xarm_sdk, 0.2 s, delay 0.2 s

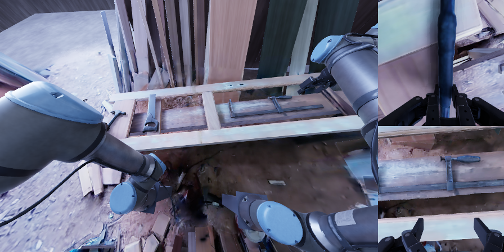R 600 -564 261, 8 1 -100, 14 -99 0, 87. L 361 660 100, 0 0 -100, 17 99 0, 25. Camera 76 -2 758, 47 11 -88, 11 -99 -7
right.set_servo_cartesian([599.9, -564.2, 260.7, -179.9, -4.5, 7.9])
right.set_gripper_position(849)
left.set_servo_cartesian([361.0, 660.0, 99.8, 179.9, 0.1, 170.3])
left.set_gripper_position(239)

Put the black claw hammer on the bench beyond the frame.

right.set_servo_cartesian([599.9, -564.2, 260.8, -179.9, -4.5, 7.9])
right.set_gripper_position(850)
left.set_servo_cartesian([360.8, 659.7, 132.5, 179.7, 0.1, 170.3])
left.set_gripper_position(2)
